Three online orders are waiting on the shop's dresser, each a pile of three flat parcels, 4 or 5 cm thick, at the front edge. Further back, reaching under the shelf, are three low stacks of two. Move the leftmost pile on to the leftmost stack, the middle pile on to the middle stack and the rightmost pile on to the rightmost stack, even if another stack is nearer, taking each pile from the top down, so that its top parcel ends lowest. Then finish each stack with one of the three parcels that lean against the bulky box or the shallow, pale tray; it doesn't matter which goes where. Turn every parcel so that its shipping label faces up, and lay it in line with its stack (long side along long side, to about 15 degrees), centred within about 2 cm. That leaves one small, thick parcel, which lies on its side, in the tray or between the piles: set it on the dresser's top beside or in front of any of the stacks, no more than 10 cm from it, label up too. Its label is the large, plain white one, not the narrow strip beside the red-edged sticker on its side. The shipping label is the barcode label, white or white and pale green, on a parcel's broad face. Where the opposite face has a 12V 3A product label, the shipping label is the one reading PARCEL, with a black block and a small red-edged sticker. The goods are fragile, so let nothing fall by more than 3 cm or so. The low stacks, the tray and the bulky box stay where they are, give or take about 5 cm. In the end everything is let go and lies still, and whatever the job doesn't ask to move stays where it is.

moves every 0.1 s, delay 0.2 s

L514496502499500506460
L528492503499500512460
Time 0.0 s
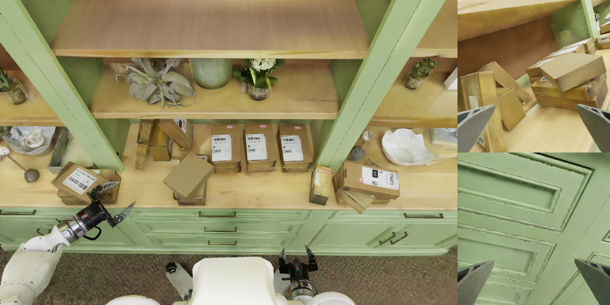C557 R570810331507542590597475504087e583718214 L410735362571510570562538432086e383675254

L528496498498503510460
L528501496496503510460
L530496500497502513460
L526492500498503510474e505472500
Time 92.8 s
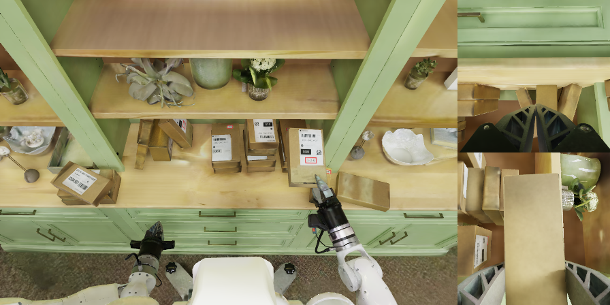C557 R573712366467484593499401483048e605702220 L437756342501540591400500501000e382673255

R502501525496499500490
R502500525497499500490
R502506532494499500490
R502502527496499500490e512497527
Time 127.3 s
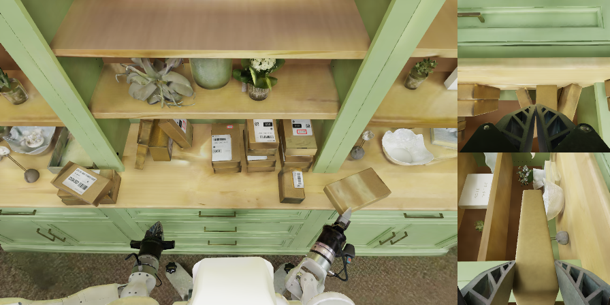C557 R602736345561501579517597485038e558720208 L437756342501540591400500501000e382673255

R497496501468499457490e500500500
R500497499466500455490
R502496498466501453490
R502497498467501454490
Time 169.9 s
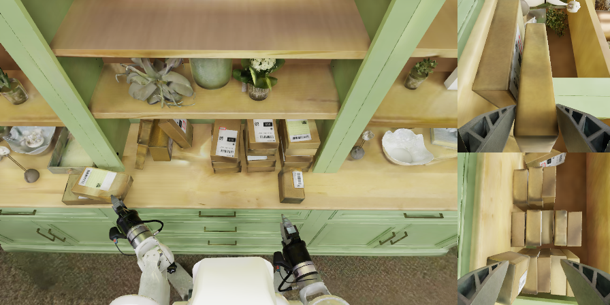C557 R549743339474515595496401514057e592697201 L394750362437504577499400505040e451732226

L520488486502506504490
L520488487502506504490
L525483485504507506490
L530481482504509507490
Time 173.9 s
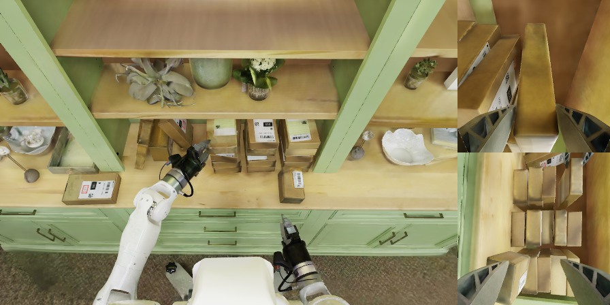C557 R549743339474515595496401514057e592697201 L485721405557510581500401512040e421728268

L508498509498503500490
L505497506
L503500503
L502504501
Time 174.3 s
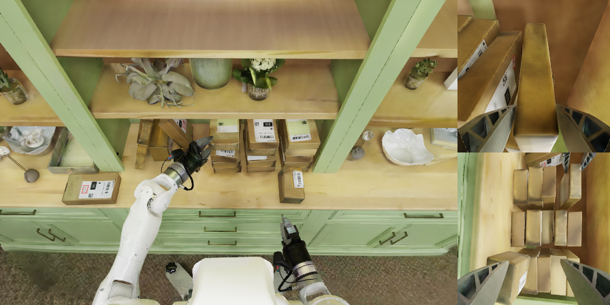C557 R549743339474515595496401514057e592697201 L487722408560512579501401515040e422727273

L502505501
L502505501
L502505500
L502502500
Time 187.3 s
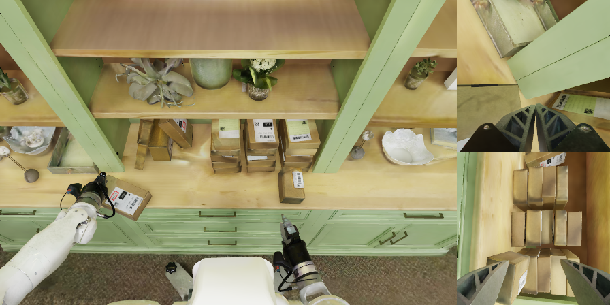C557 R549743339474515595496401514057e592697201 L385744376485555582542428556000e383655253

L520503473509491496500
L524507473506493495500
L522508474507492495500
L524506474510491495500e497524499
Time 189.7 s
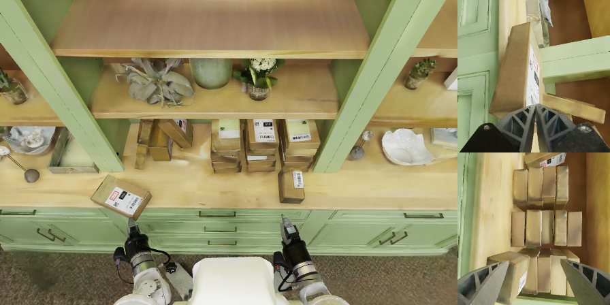C557 R549743339474515595496401514057e592697201 L411757345455519587506403524000e408708217

L502505497503498499500
L502503499e519508491
Le514505492
L497500498
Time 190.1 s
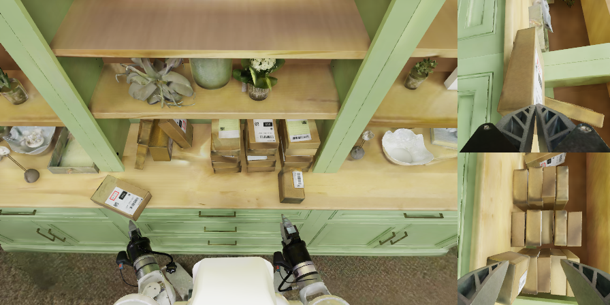C557 R549743339474515595496401514057e592697201 L412759344453516587505402521000e415712214

L498500499
hold
hold
hold
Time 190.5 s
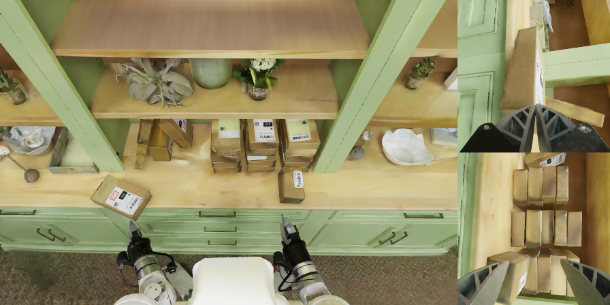C557 R549743339474515595496401514057e592697201 L411759343452516586505402521000e419714212

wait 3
L500504502502498499540
L500508504504496499540
L501510505505495499540e536522500
L502510505505495498540e540521500
L498511505507493498530
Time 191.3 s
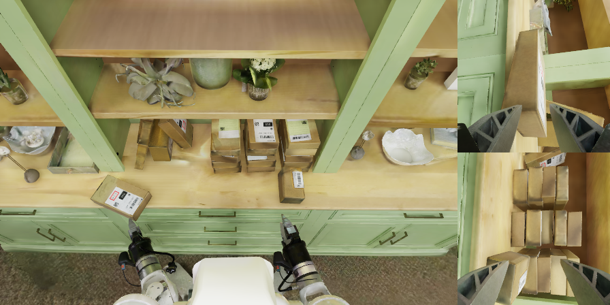C557 R549743339474515595496401514057e592697201 L411761345450512586504401516043e425718213

L498511507508492499515
L497510509508492498500
L497507512509493498500e537519519
L493503513506495499500e527514517
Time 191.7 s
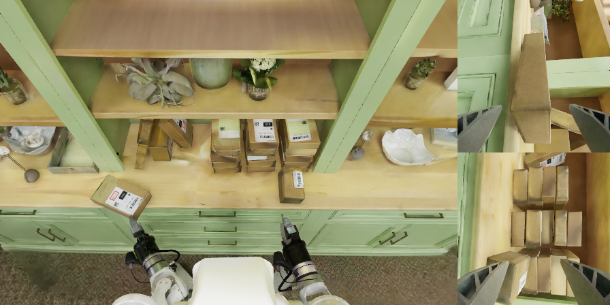C557 R549743339474515595496401514057e592697201 L411766347441505581501400506072e438726216

L490502511502497500500
L491498511
L494499510
L495499508e505504506
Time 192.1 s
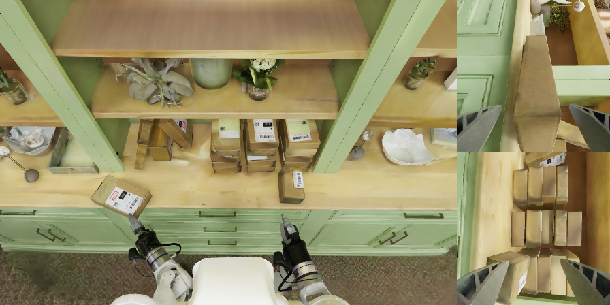C557 R549743339474515595496401514057e592697201 L408767351438501578500400501072e446730222

L495499507e506503505
L494499506
L495498507
L496498506
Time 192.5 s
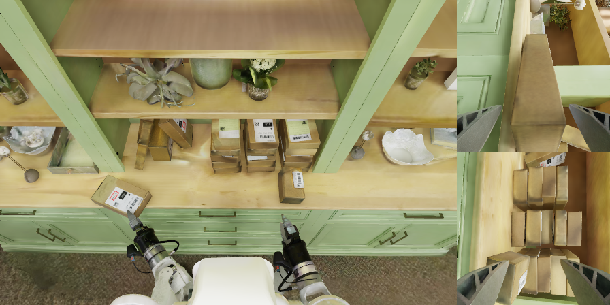C557 R549743339474515595496401514057e592697201 L406767354438501578500400501072e446731224

L497498504
L499499502
hold
hold
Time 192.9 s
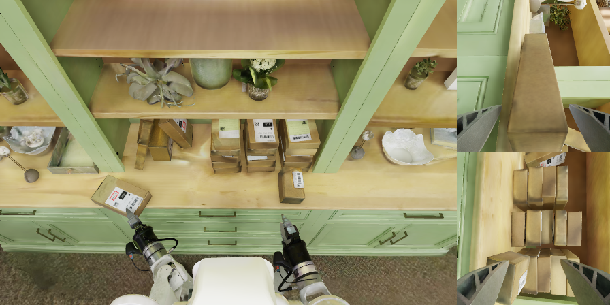C557 R549743339474515595496401514057e592697201 L405767355438501579500400501072e446732225

L500498501
L500498501
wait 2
L500499500501500500460
L500500500501500500460
L499501500500500500460
L500500500500500500460
L500500500500500500460
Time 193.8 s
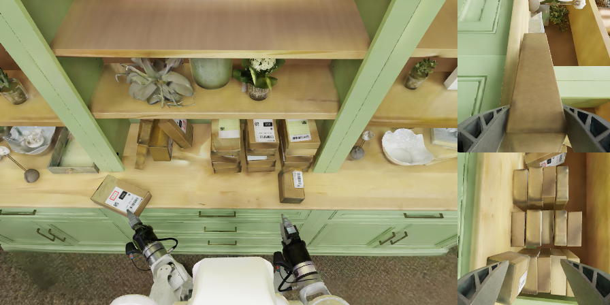C557 R549743339474515595496401514057e592697201 L405766355438500579500400500048e446732225

L500500500500500500460
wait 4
L503491499500501500490
L506483497499503500490
L513479495499506501490
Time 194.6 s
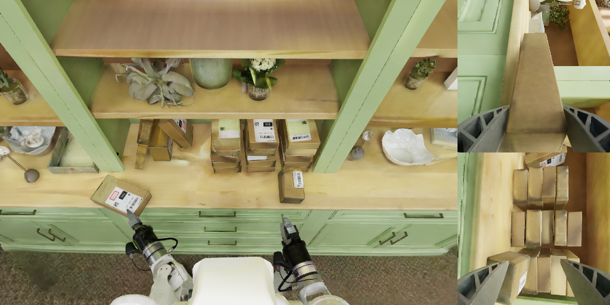C557 R549743339474515595496401514057e592697201 L405766355438501579500400501048e445731223

L518479495500508501490
L525478494499510501490e489485477
L529474493498513501490e485481474
L534469493498515502490
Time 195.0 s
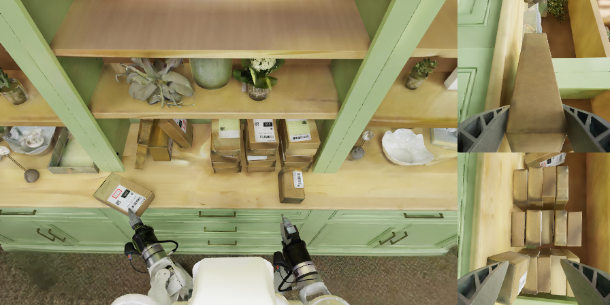C557 R549743339474515595496401514057e592697201 L411758353446502584501400503048e440726216

L535466494498516502490
L535468499499515501490
L531470502499513502490
L527474504500511502490
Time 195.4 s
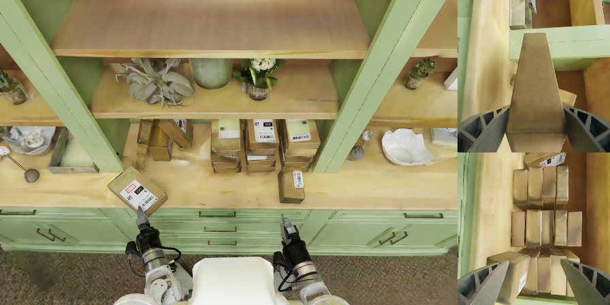C557 R549743339474515595496401514057e592697201 L426746351467505594503400507048e431718208

L524476505500510501490
L523477508500510500490
L524474511501510501490
L525473515501510501490
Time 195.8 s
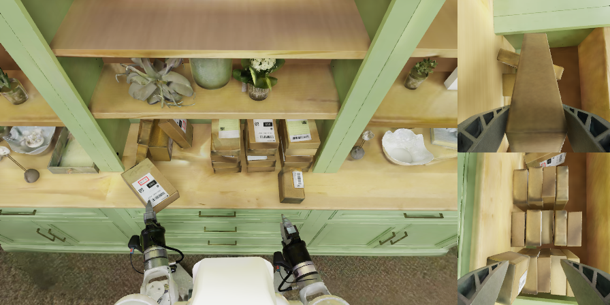C557 R549743339474515595496401514057e592697201 L435738353479506598505400507048e424714208

L526472518501510501490
L526470521502510500490
L525470523502510500490
L523473523502509500490
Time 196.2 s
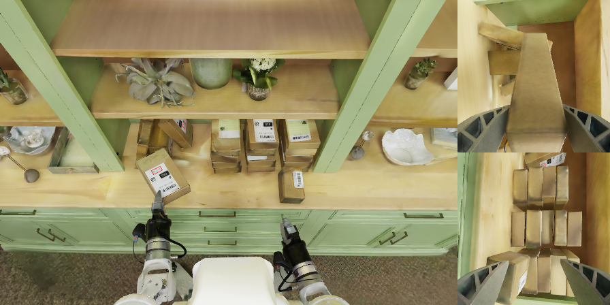C557 R549743339474515595496401514057e592697201 L445730360493507600507400507048e419714213

L521474522503508500490
L522476523502508499490
L523477525502508498490
L520479522502507499490
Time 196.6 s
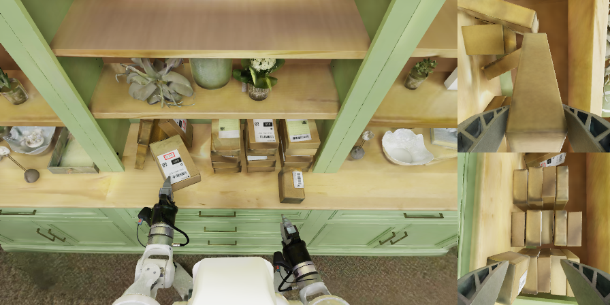C557 R549743339474515595496401514057e592697201 L454721369505506600507400506048e415718223

L520481522501507499490
L522481524501508498490
L514485517502505499490
L513488517501504499490
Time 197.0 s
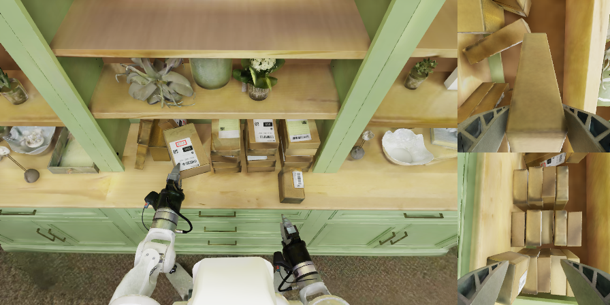C557 R549743339474515595496401514057e592697201 L462715378516506599505400505048e414722234

L520489522500507498490
L524485527500508498490
L523487528500508498490
L515491517500505498490
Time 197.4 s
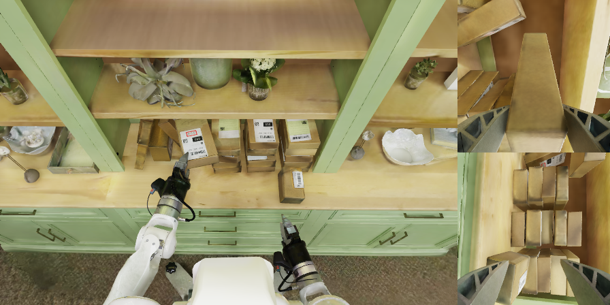C557 R549743339474515595496401514057e592697201 L469711387524506597503400506048e414725245

L514494518499505498490
L521496523498507498490
L522496526498507498490
L520497524498507497490
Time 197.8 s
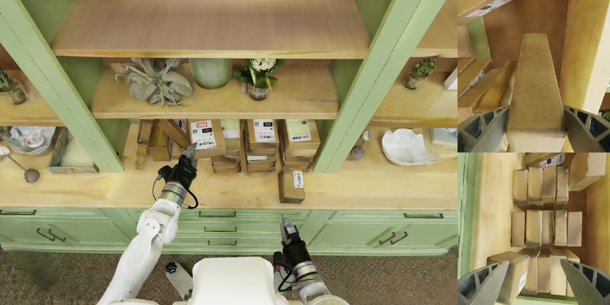C557 R549743339474515595496401514057e592697201 L476710395533508594502400508048e416727256

L512498514499504498490
L510498512499503499490
L512501512498504499490
L510499510499503499490
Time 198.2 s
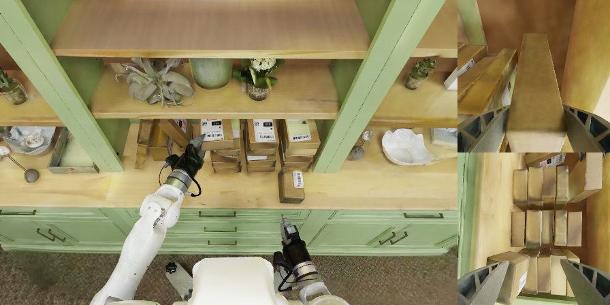C557 R549743339474515595496401514057e592697201 L482711402540510591500401511048e419727265

L508499508499502499490
L509500508499503499490
L509499508499503499490
L506498506
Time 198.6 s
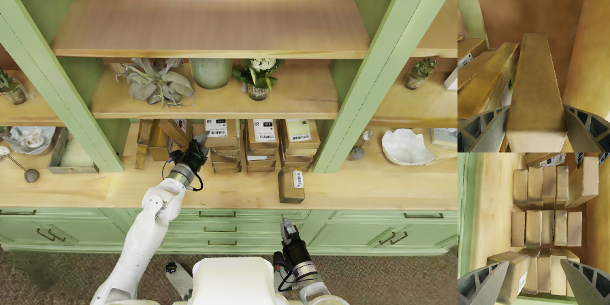C557 R549743339474515595496401514057e592697201 L485712406543512589500401514048e420727270

L504500503
L504503503
L504504503500501500490
L504504503
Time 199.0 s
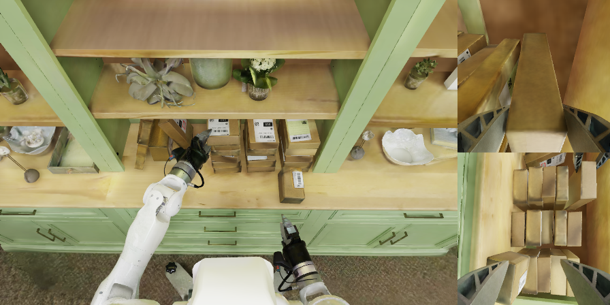C557 R549743339474515595496401514057e592697201 L486713408544513589499401515048e421727272

L502502503
L502500501
L502499500
L502499500
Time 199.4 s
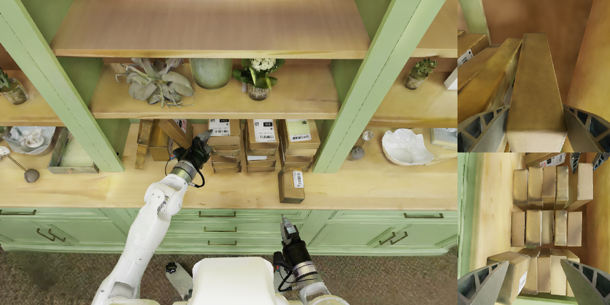C557 R549743339474515595496401514057e592697201 L487714409545513588500401515048e422727273

L502499500
L502499499
L502499499
hold
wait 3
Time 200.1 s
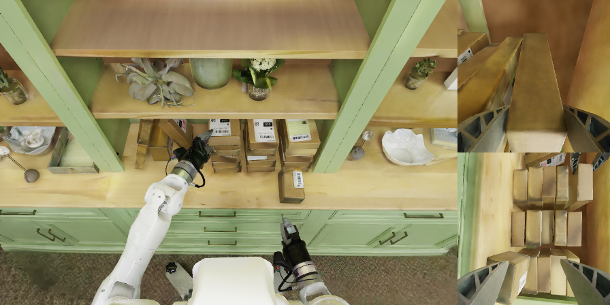C557 R549743339474515595496401514057e592697201 L487714409545513588500401515048e422726274

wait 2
L501502501495501504519
L502504502489501509519
L502505503487501512517
L503499503489502512500
L497498494494501507500
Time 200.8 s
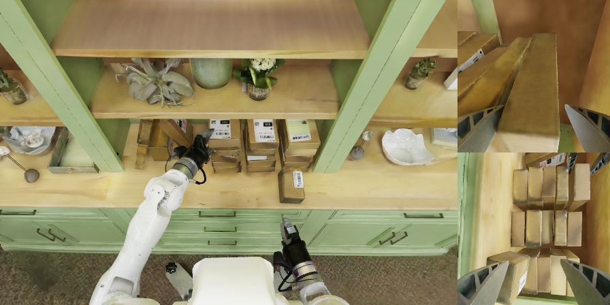C557 R549743339474515595496401514057e592697201 L488716409544529585510404527066e421724278

L491498485
L488503479
L487504480
L491503488
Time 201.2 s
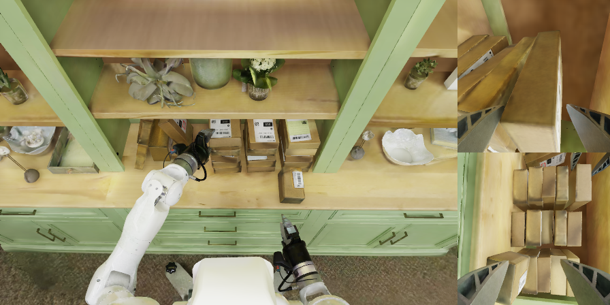C557 R549743339474515595496401514057e592697201 L486715404543535583516406531066e418722280

L492502490
L492502488
L491502488
L493504492
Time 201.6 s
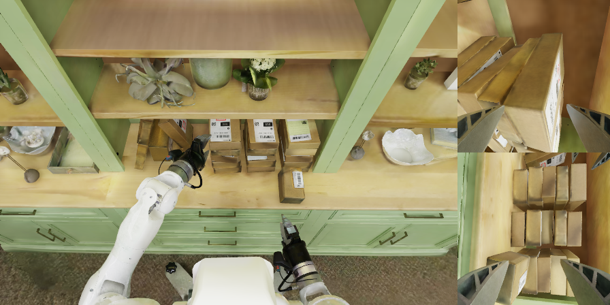C557 R549743339474515595496401514057e592697201 L484715399543535583516406531066e415722275

L494495494
L495487494
L496489497
L497496500
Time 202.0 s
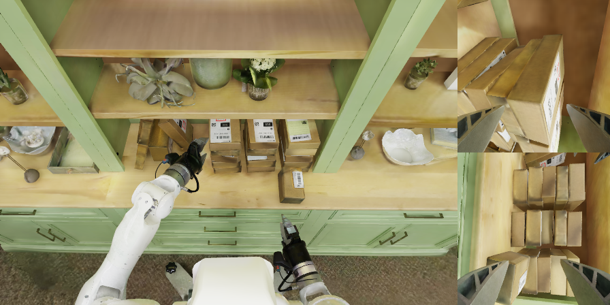C557 R549743339474515595496401514057e592697201 L482713396543536583516407532066e413722272

L498502500
L498502500e503503499
L498502500
hold
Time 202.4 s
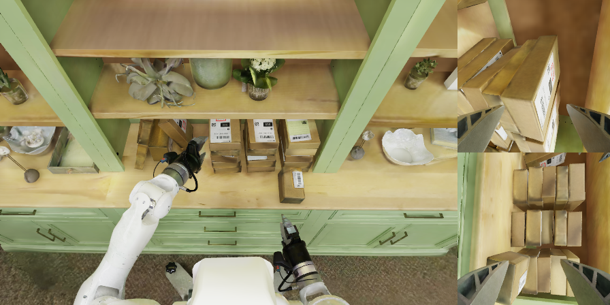C557 R549743339474515595496401514057e592697201 L481711396543536583516407532066e413721273

hold
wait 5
L492501501502500508500
L483502501504500515500
L480500501505500519500
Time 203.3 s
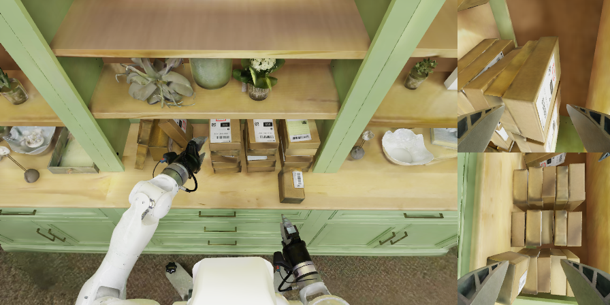C557 R549743339474515595496401514057e592697201 L480713396541537583520407531066e412721273

L480500501504501519500
L481500501504501519500
L479500501504500519500
L481501500502501519500
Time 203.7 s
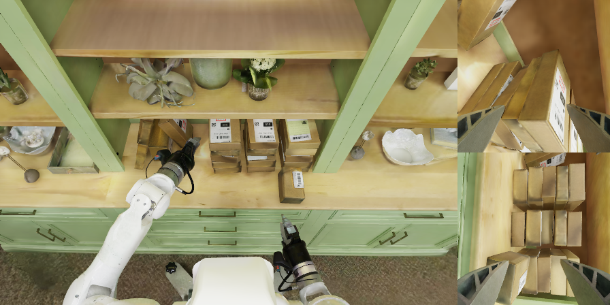C557 R549743339474515595496401514057e592697201 L471713397530541586544414526066e407716273

L480501501502502520500
L479500502502502520500
L479501501501502519500
L479500501500502519500
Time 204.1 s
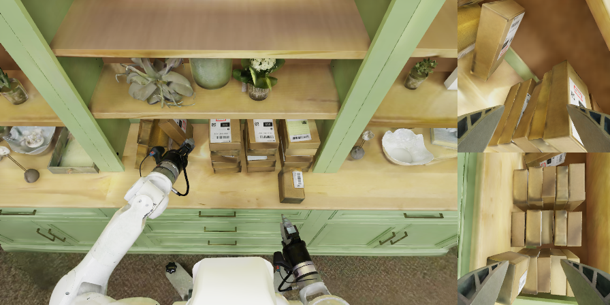C557 R549743339474515595496401514057e592697201 L462714397520546586567429523066e402710275

L478500501499502519500e496491506
L478500502499502519500e497492506
L478500503499502518500
L478501502498503519500
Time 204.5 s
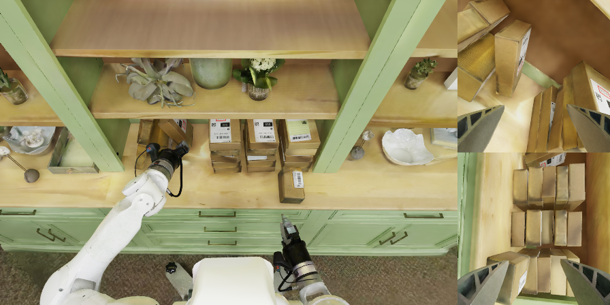C557 R549743339474515595496401514057e592697201 L454715397509551585584450521066e399705277

L477501502497503519500
L477501503497503518500
L477501503496503518500
L476502503495504518500
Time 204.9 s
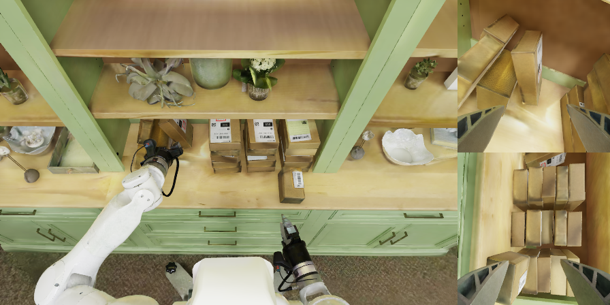C557 R549743339474515595496401514057e592697201 L444716398499556583595476518066e397701279

L477502504495504518500
L476503505495504517500
L477503505494505517500
L477502505494504515500
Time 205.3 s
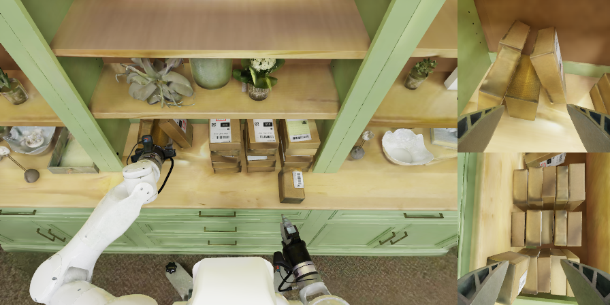C557 R549743339474515595496401514057e592697201 L435718399489560579599503512066e396697282

L481502504495503513500
L484502504495503510500e495482505
L492501502497502505500e493480503
L491499502498501505500
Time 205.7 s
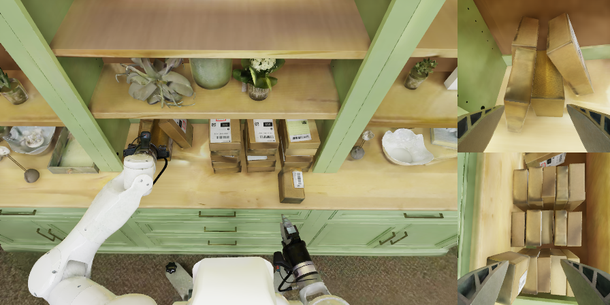C557 R549743339474515595496401514057e592697201 L427719401481564574597523505066e396692285

L492501501497502505500
L492501502497502505500
L493501502498502505500e495484502
L494501502498502505500e495481502
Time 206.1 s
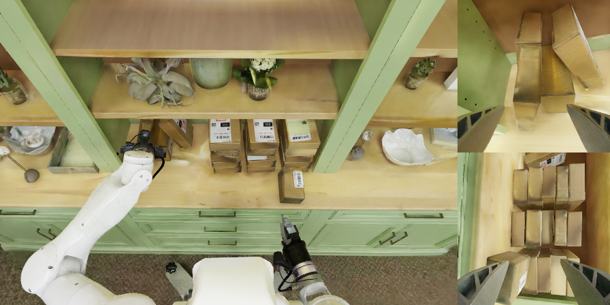C557 R549743339474515595496401514057e592697201 L424720401478566572596529502066e394687286

L490501501497502505500
L493500501498501503500
L497500501
Le498493501
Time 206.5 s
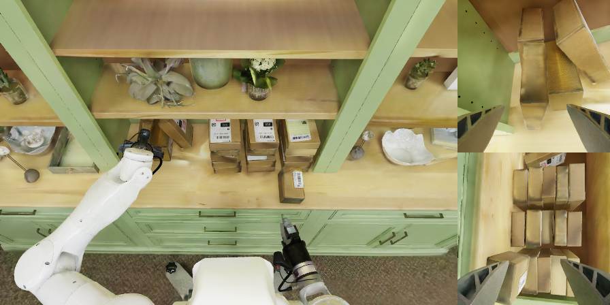C557 R549743339474515595496401514057e592697201 L421720402477567571594534499066e393684287

Le498493500
hold
hold
hold
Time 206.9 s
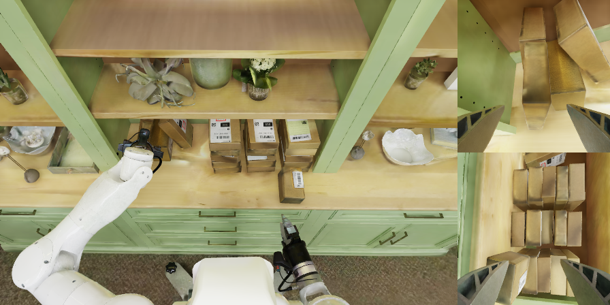C557 R549743339474515595496401514057e592697201 L421720402476566571594535499066e393682287

hold
L497509505
L495516508
L495517506
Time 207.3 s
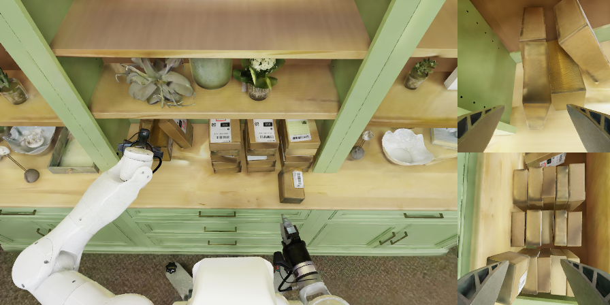C557 R549743339474515595496401514057e592697201 L421721403476566571594535499066e393683287

L497514506
L497511508e500492504
L498510508e500490505
L497504505
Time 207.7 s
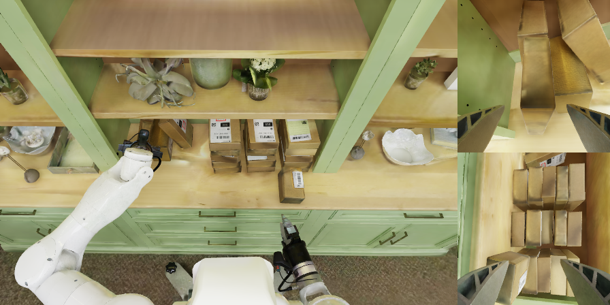C557 R549743339474515595496401514057e592697201 L420727406477566571594534499066e394683288

L497503504
L499504505
L499505505
L499505505
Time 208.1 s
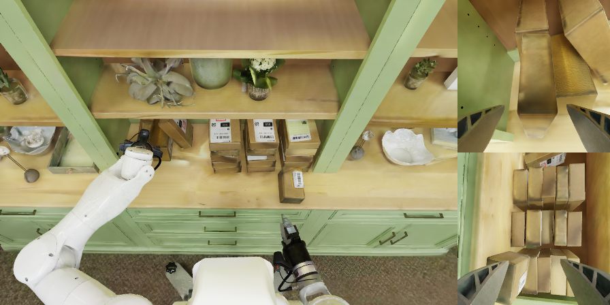C557 R549743339474515595496401514057e592697201 L418729408476566571594535499066e394681289

L499505506
L499504504
L500502501
hold
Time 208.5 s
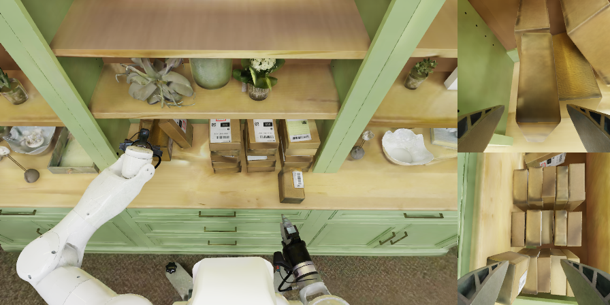C557 R549743339474515595496401514057e592697201 L418730410476566571594535499066e395682290

hold
hold
L501500500500500501460
L501500500500500501460
L501500501500501500460
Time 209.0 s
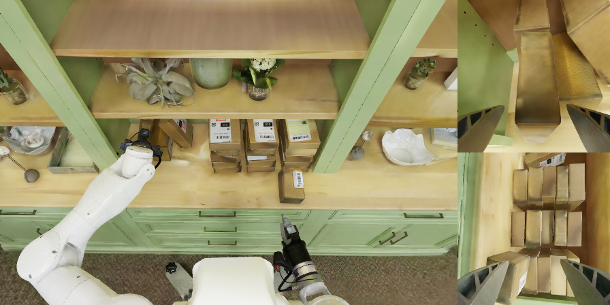C557 R549743339474515595496401514057e592697201 L417731410476566571594535499053e395682290

L501500501500501500461
L500500500500500500461
L500500500500500500461
hold
